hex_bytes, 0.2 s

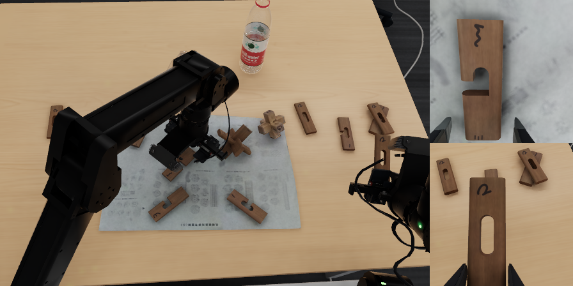R 330 562 232, 8 69 72, 99 1 -12, 28. L -34 686 335, -10 99 -11, -76 0 65, 45. Camera 704, 3 88 47, 100 -3 0

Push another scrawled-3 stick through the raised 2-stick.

800800800800800800FFF7FD7FE827800800800789
